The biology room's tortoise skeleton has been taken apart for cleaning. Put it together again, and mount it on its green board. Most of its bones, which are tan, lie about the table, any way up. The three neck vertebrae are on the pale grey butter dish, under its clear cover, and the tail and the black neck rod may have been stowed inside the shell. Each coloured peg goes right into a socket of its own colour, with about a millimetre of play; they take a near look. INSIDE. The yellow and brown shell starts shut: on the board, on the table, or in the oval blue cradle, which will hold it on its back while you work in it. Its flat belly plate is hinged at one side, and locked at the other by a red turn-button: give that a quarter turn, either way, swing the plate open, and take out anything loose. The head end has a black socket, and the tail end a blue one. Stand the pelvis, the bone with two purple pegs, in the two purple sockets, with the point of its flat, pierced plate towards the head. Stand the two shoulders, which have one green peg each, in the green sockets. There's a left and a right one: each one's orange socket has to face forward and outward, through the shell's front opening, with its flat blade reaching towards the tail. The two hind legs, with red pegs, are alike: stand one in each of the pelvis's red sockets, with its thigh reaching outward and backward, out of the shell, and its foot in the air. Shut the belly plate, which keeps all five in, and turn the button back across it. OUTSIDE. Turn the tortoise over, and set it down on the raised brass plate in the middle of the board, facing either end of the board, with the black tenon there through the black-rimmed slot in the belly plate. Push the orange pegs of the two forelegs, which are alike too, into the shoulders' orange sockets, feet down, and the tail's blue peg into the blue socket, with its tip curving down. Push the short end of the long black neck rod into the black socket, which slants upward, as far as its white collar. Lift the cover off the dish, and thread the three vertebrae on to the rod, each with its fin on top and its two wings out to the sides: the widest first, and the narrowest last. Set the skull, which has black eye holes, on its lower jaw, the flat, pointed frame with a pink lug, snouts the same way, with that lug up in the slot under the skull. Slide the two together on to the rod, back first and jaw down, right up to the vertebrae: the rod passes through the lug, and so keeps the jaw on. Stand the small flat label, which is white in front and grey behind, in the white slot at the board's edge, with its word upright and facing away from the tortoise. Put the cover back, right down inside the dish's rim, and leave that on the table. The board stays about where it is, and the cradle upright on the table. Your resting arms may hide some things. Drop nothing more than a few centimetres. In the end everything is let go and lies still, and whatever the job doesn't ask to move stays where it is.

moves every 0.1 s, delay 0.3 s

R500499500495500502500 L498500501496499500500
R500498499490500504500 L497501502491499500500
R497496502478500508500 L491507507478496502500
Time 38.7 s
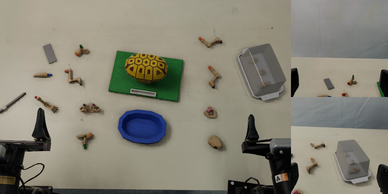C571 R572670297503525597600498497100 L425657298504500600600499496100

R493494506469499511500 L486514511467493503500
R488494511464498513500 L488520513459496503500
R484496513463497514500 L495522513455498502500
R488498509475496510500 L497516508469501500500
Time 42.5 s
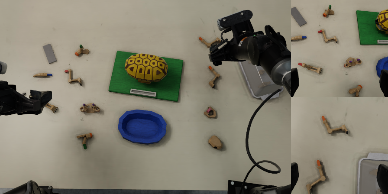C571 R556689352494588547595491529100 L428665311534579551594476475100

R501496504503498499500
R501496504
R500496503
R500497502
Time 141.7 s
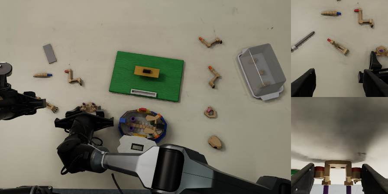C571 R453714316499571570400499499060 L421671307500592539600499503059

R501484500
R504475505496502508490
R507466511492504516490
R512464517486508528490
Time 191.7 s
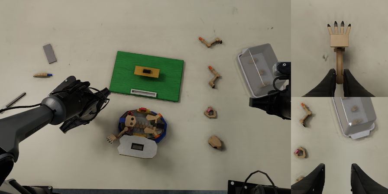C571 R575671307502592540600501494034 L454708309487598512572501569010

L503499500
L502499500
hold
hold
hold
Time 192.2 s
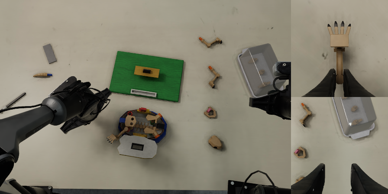C571 R575671307502592540600501494034 L455709308488599512572501569010

hold
L500505501
L500511502501501499490
L499516501
L498519499500502500490
L496514499
L496508500
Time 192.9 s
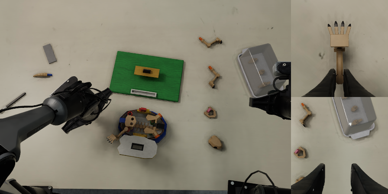C571 R575671307502592540600501494034 L456710309489599513572499569011

L496504500
L495503499
L495503499
L495503499
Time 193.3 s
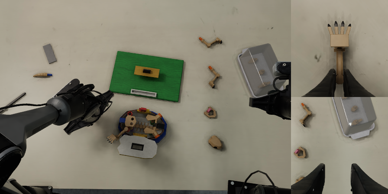C571 R575671307502592540600501494034 L456713309490599513573498568011

L496502499
L497501499
hold
hold
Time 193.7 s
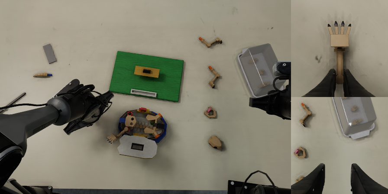C571 R575671307502592540600501494034 L456714309490599513574499568011

hold
hold
L500500499500500500514
L500500499500500500512
L500500499500500500509
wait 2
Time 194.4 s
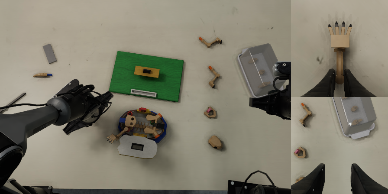C571 R575671307502592540600501494034 L455714309489599513574499568017

hold
L502490500
L503480499
L505474499
L505471497
L505480496
L504488497
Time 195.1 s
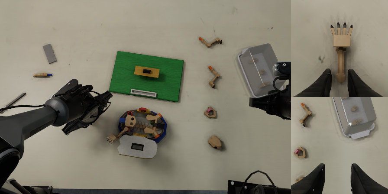C571 R575671307502592540600501494034 L455712309489598514573499568021

L503494498
L503495498
L503495499
L503495499
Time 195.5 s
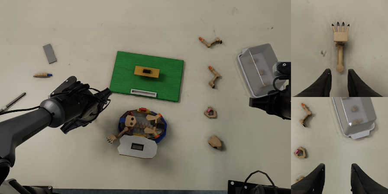C571 R575671307502592540600501494034 L455707308489598514573499568021

L502496499
L502498499
hold
hold
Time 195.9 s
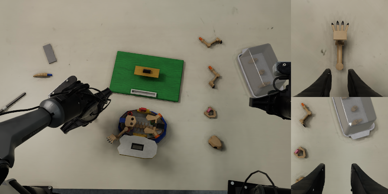C571 R575671307502592540600501494034 L456706308489598513573499568021

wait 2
L496499501497505500500
L492498501494511500500
L487496502490522499514
L482495502487530498514
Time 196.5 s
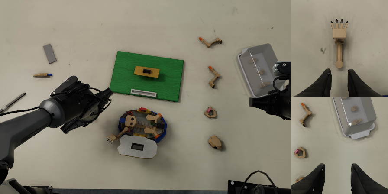C571 R575671307502592540600501494034 L456705308489599513573499568021

L483494503487536494507
L485493502487539491500
L488494503490540487500
L489494504493541485500
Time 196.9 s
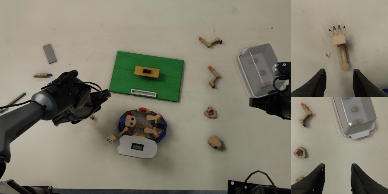C571 R575671307502592540600501494034 L452704308493600504588504547034

L491496506497541482513
L492497508500540481513
L492499511504540480507
L492501513507539479500
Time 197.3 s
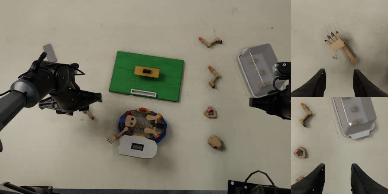C571 R575671307502592540600501494034 L448701310507600494600493505037

L491501515511537479500
L491501517514535480500
L492501514513527484500
L494501511511520489500
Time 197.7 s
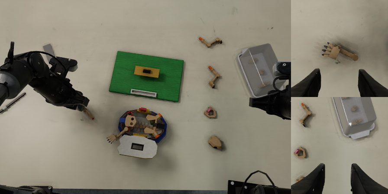C571 R575671307502592540600501494034 L445700313526596491588473461046

L496502505506510494500
L498503502502504497500
L499504500
L499504499
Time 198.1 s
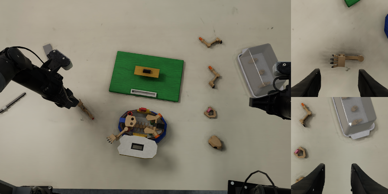C571 R575671307502592540600501494034 L443699318540592496567468433046

L498504499
L498504499
L499503499
L500502499
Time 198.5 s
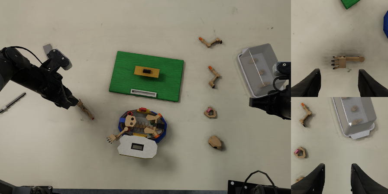C571 R575671307502592540600501494034 L443699318541591496565468431046

hold
hold
hold
L503507499
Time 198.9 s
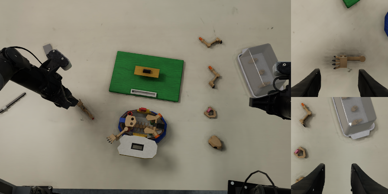C571 R575671307502592540600501494034 L443700318541591496565467432046

L506514499
L510523498
L512529499
L512527500
L510524501
L506515502
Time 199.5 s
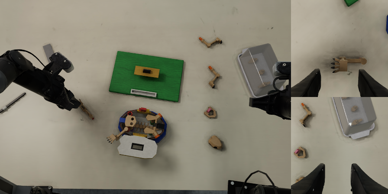C571 R575671307502592540600501494034 L444703318542590494565465433046

L503508502
L502503501
L501502500
L501502500501501500469
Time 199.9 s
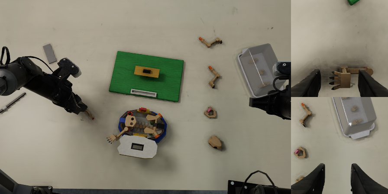C571 R575671307502592540600501494034 L447711317542590494565465433046

L500501500501501500469
L500501500501501500481
L500501500500500500493
L500501500500500500493
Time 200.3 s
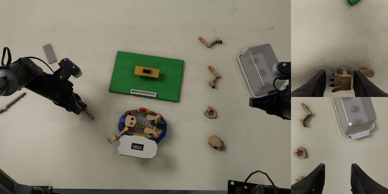C571 R575671307502592540600501494034 L447711317542590495565466432029

L500501500500500500493
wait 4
R493502501499500503500 L500493500
R486504502499501506500 L500485500
R468509504496504515500 L508474502502502503490
R452514505494506523500 L517464503504504505490
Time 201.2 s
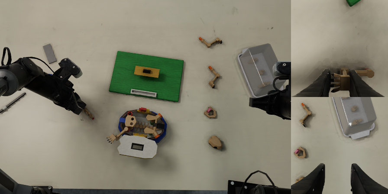C571 R575671307502592540600501494034 L448711318543590495565466432023

R436517504490510531514 L535456505508507508490
R426517502487513535514 L548454505511508510490
R422514499483516537508 L556453502514508509490
R421511496479518537500 L558453499515506506490
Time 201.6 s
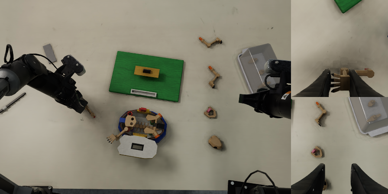C571 R565674308488593536598517490037 L451705318539592497564471429023

R423509493476520535500 L550466498515504503490
R426508491473522533500 L543478498514503501490
R431507490471523529512 L527492502511501500490
R435506490469524527512 L516500504508499499490
